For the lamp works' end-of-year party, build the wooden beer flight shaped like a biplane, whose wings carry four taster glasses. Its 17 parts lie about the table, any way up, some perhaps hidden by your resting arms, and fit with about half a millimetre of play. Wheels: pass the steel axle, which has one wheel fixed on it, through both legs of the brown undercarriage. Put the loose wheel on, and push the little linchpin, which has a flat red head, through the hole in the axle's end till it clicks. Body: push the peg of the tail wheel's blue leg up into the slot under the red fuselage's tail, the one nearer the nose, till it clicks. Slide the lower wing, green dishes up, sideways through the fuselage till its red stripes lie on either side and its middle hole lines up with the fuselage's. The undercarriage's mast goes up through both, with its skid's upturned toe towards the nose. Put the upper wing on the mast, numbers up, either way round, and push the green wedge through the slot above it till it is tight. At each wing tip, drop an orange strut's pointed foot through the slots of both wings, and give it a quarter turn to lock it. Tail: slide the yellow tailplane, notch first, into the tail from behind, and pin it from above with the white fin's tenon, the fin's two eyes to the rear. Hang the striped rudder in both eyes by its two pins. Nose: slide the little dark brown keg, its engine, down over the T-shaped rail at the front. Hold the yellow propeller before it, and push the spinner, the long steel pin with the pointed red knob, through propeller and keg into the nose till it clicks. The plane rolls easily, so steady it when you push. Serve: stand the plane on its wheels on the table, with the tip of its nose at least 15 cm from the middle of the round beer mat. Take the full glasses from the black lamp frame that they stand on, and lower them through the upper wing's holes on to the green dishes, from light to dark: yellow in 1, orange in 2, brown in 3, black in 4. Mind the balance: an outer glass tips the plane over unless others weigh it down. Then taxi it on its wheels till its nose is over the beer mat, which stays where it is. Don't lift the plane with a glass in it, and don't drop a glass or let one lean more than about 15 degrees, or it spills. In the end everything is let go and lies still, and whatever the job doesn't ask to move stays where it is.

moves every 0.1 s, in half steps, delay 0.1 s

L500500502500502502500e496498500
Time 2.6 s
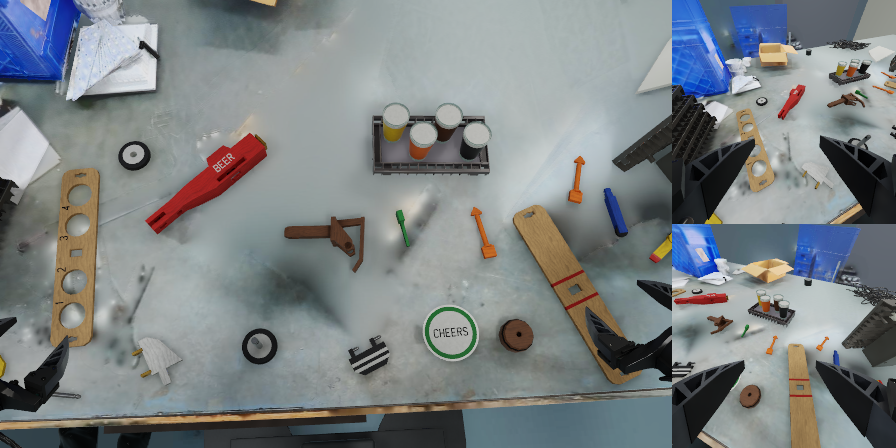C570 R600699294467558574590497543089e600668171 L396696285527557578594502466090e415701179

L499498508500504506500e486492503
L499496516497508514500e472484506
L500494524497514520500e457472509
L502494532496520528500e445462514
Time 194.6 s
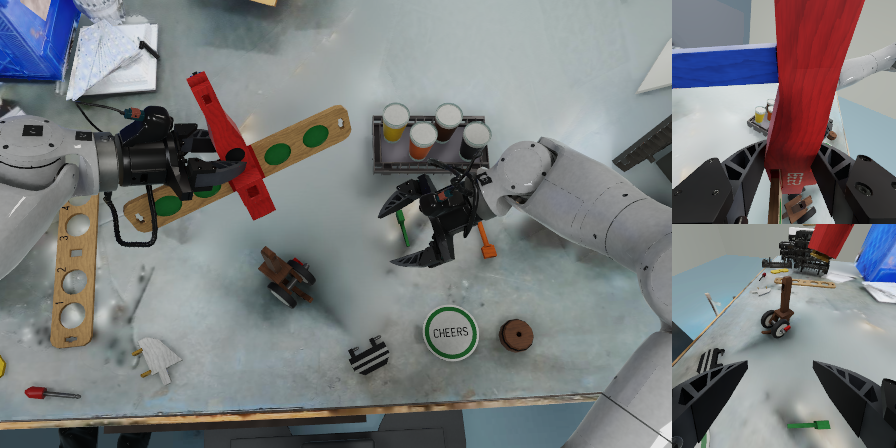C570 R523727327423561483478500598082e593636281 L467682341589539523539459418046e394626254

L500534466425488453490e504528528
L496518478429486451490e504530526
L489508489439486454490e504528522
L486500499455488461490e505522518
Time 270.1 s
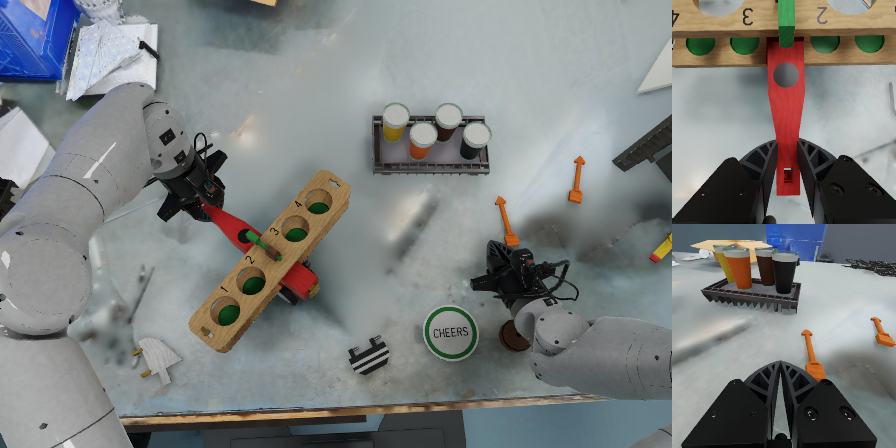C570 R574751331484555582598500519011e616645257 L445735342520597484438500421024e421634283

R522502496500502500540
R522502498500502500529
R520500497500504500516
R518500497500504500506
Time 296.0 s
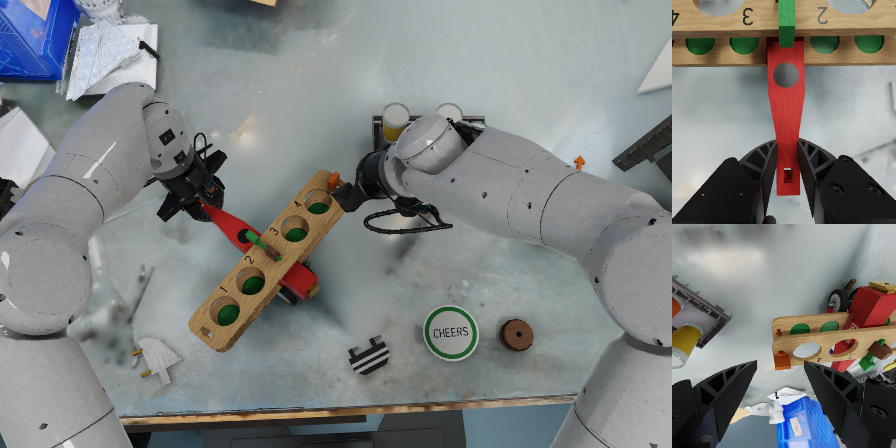C570 R505715349457586527430487430059e573614279 L445735342520597484438500421024e421634283

R531516488474532522500e532514496
R535516488472536526500e538516495
R535514488468540528500e541518493
R537514489466544532500e545520491
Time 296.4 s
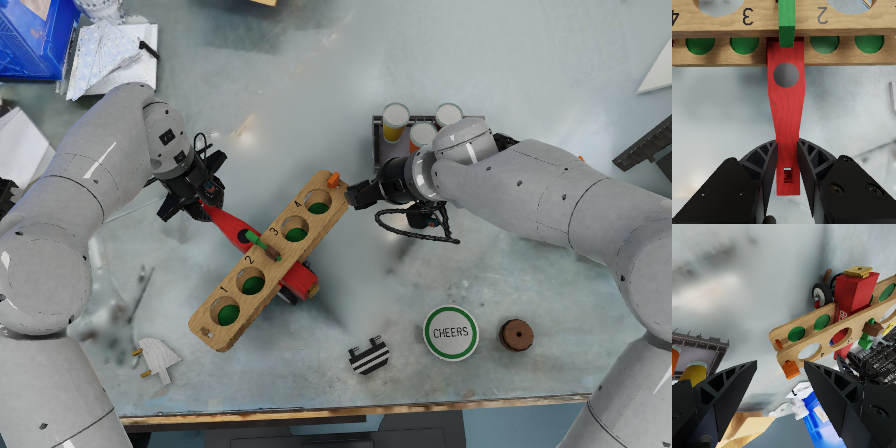C570 R512717347448582522420461456059e580616278 L445735342520597484438500421024e421634283

R537512493465548536500e547522489
R541512493463550538500e549524487
R542508497465552540500e549526485
R546506503465554542500e549528483
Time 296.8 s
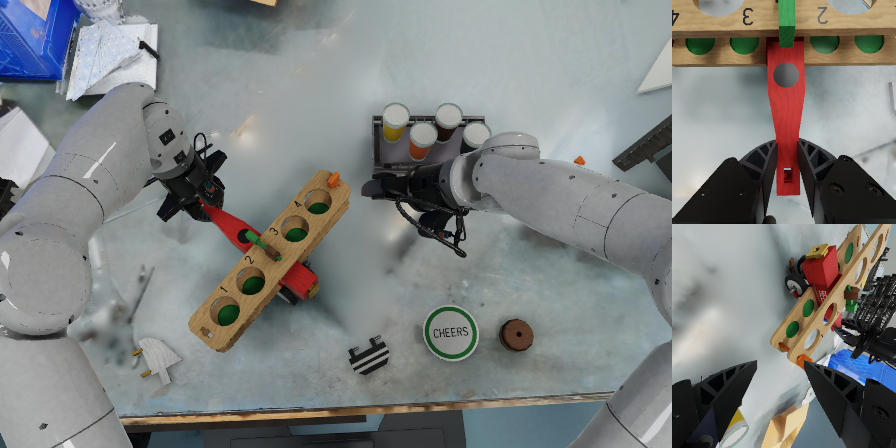C570 R519718346434571524426432499059e590621276 L445735342520597484438500421024e421634283

R552508508465554542500e547530481
R555508510465556544500e548532479
R561510512467556544500e546532477
R567512515469556544500e544532475
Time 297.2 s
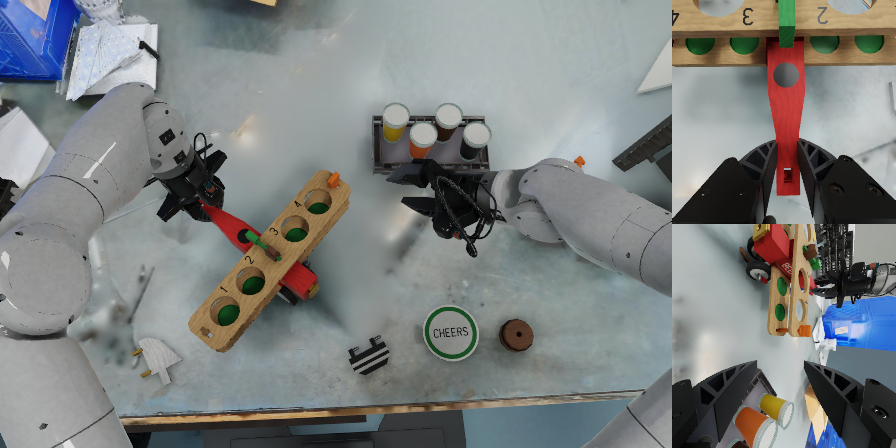C570 R530719349426556537460419542059e599627271 L445735342520597484438500421024e421634283

R573514517471558542500e542532473
R579518516471556542500e540532473
R583522514473554540500e536532472
R589526512475554538500e534530470
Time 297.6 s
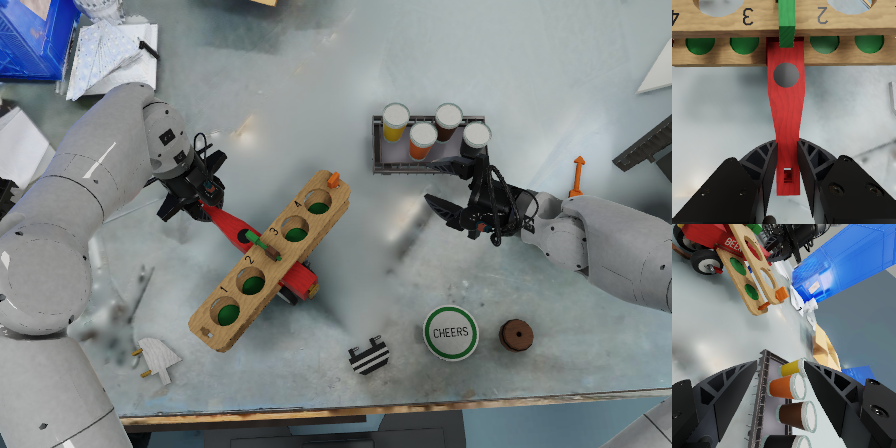C570 R546721353430542557508425566059e607633266 L445735342520597484438500421024e421634283

R590528506477552537500e530528470
R586534500480550533500e528526472
R582534496482546529500e524524474
R577534491484540525500e520522475
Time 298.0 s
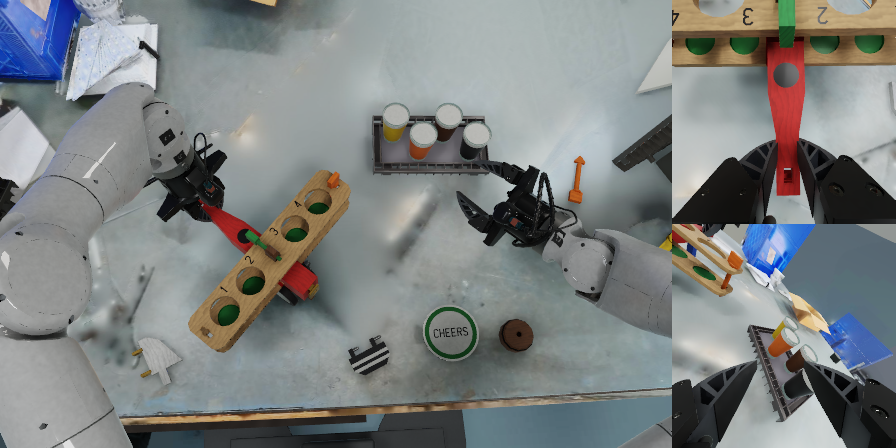C570 R564726354444536575550442565059e613638260 L445735342520597484438500421024e421634283

R569534491487536521500e517520479
R559530488489530519500e513518481
R547526487491524515500e511514485
R535522490491518509500e507510488
